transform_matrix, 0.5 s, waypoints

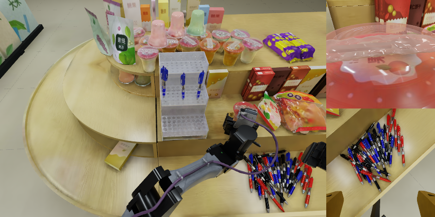R 174 -437 319, 37 -35 -86, -67 -74 2, 74. L 422 -322 218, 88 -46 -10, -46 -89 0, 61. Camera 2 0 777, 66 -2 -75, -4 -100 -1
right matrix: 0.645 -0.667 0.373 0.174 -0.565 -0.745 -0.354 -0.437 0.514 0.017 -0.857 0.319; gripper: 0.074
left matrix: 0.094 -0.461 0.882 0.422 -0.044 -0.887 -0.459 -0.322 0.995 0.004 -0.104 0.218; gripper: 0.061

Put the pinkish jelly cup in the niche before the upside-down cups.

right matrix: 0.645 -0.667 0.374 0.174 -0.566 -0.745 -0.353 -0.437 0.514 0.015 -0.858 0.319; gripper: 0.073
left matrix: 0.011 -0.469 0.883 0.375 0.086 -0.879 -0.468 -0.218 0.996 0.081 0.031 0.352; gripper: 0.049
